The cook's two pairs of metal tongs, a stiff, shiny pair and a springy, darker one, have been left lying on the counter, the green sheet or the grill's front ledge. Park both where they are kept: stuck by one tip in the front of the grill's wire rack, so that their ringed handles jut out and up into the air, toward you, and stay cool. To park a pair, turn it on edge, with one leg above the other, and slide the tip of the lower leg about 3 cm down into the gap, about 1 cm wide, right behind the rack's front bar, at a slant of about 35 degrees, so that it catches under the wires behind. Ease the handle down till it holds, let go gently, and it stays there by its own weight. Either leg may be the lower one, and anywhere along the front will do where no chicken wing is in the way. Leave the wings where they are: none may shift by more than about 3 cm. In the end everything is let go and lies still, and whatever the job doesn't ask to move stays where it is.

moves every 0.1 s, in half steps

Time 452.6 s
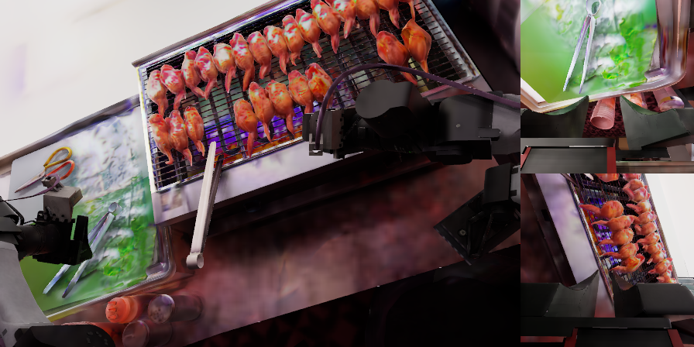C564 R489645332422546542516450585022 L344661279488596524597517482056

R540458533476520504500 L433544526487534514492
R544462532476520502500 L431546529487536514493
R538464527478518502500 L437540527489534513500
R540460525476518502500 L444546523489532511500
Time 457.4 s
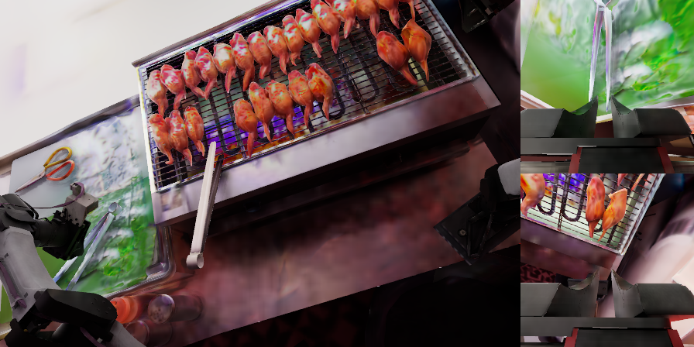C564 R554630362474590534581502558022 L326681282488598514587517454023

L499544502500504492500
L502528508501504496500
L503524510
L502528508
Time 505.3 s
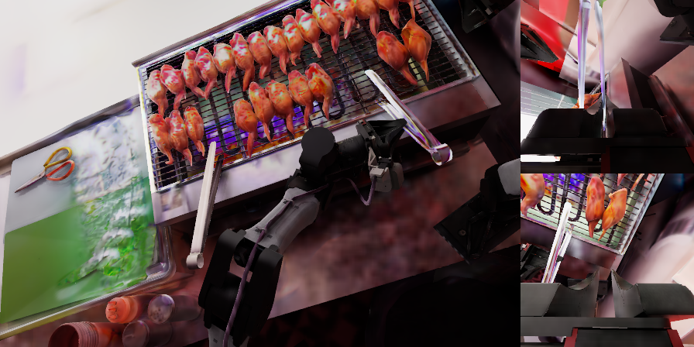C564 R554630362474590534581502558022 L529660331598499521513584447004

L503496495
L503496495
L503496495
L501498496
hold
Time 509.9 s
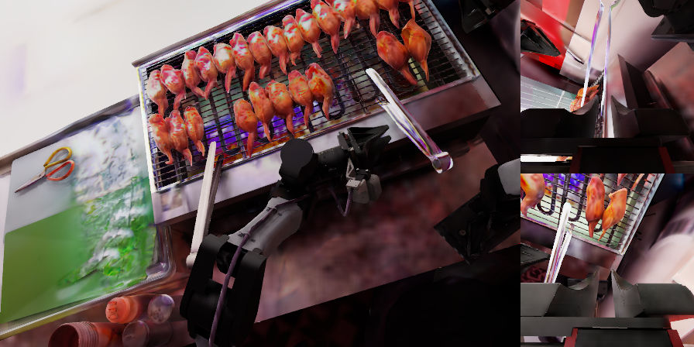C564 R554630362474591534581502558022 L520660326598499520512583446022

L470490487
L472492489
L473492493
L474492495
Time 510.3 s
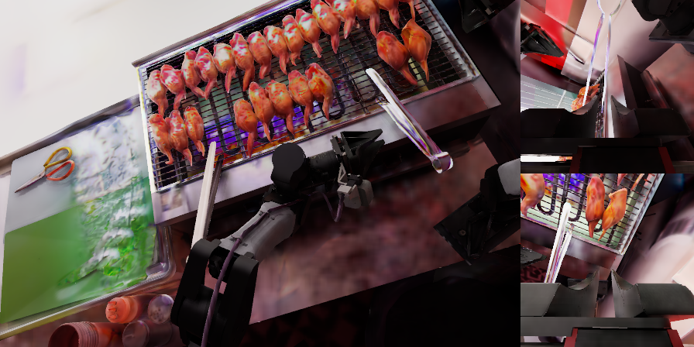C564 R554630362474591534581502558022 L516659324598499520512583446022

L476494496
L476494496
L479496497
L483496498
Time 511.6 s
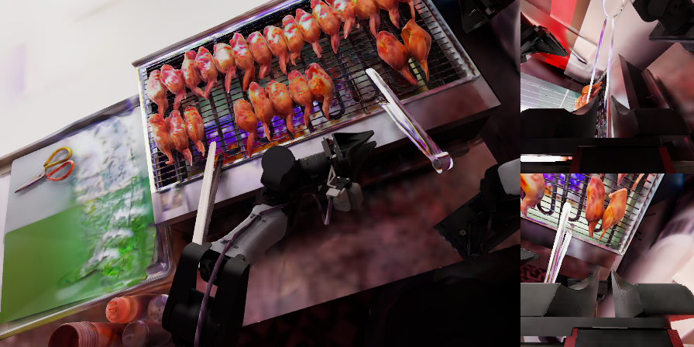C564 R554630362474591534581502558022 L512657323598498519512584447022

L500504500
L500504500
L500504500
L501504502
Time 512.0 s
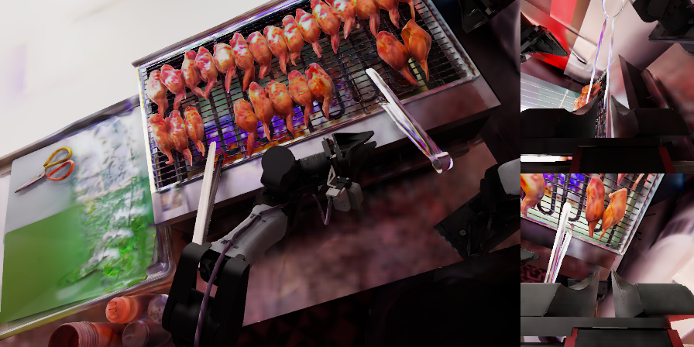C564 R554630362474591534581502558022 L512657323598498519512584447022

L500504500
L500504500
L501504502
L500504500
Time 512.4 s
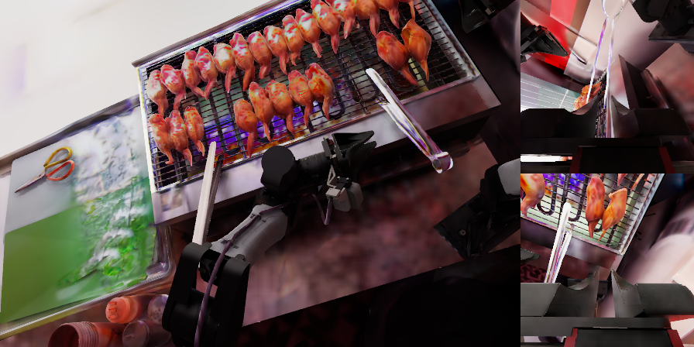C564 R554630362474591534581502558022 L512657323598498519512584447022

hold
hold
hold
hold
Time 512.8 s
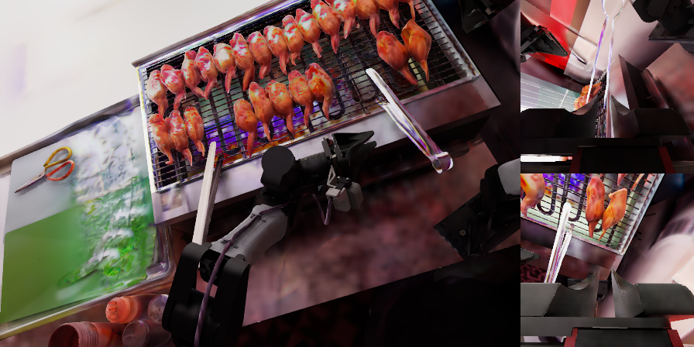C564 R554630362474591534581502558022 L512657323598498519512584447022

done
